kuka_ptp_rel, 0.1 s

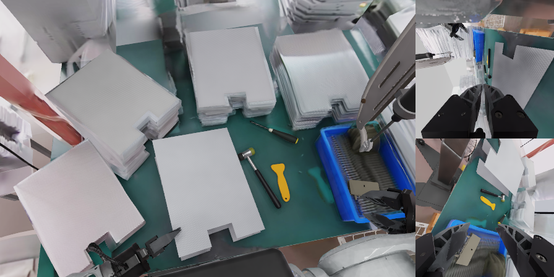R joints -107 49 1 -121 -32 -20 -68, 110 -413 162, 51 46 -73, 73 23 65, 57. L joints 28 1 49 -130 69 7 37, 156 71 114, 39 -90 -20, -2 21 -98, 2. Camera 97 0 790, 40 -9 -91, -21 -98 0

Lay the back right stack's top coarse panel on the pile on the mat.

R: GRIP(58.2)
L: PTP_REL {A1 0.15, A2 -0.26, A3 0.14, A4 0.10, A5 0.04, A6 0.60, A7 -0.36}
L: GRIP(0.0)
